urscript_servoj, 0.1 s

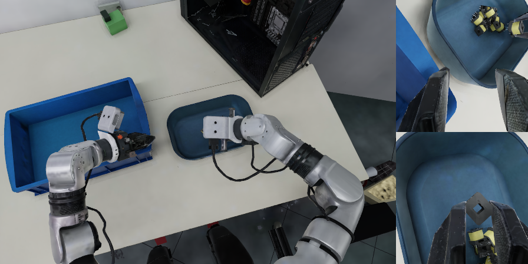R joints -66 -63 60 7 39 18 40, 367 -100 99, 40 60 -70, 92 -25 31, 14. L joints -68 36 -14 29 -41 79 -44, 375 54 131, 27 -78 -57, -55 -61 57, 33. Camera 118 -9 761, 35 -9 -93, -25 -97 0
servoj([-1.1483, -1.1067, 1.0447, 0.1216, 0.6761, 0.3182, 0.6972]) # right
rq_move(212) # right
servoj([-1.1885, 0.6270, -0.2391, 0.4979, -0.7206, 1.3758, -0.7607]) # left
rq_move(153) # left

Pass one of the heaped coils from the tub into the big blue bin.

servoj([-1.1510, -1.0788, 1.0373, 0.0479, 0.5404, 0.1148, 0.6425]) # right
rq_move(255) # right
servoj([-1.0947, 0.5090, -0.1295, 0.5185, -0.8166, 1.3183, -0.8067]) # left
